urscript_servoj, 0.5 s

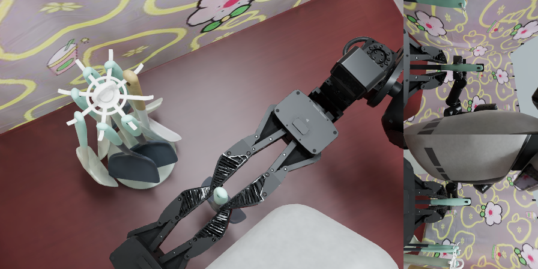R joints 7 -41 1 -137 -44 22 75, 218 -31 385, -28 96 -1, 96 28 1, 18. L joints 41 17 -8 -144 15 0 -55, 218 -33 350, 27 -94 20, -96 -28 -1, 20. Camera 175 15 1017, 19 -9 -98, -42 -91 0
servoj([0.1230, -0.7168, 0.0124, -2.3936, -0.7753, 0.3859, 1.3064]) # right
rq_move(204) # right
servoj([0.7149, 0.2954, -0.1366, -2.5072, 0.2559, 0.0035, -0.9546]) # left
rq_move(201) # left

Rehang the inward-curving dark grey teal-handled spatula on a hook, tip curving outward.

servoj([0.1230, -0.7156, 0.0134, -2.3941, -0.7745, 0.3859, 1.3043]) # right
rq_move(255) # right
servoj([0.7149, 0.2952, -0.1360, -2.5070, 0.2579, 0.0040, -0.9580]) # left
rq_move(141) # left
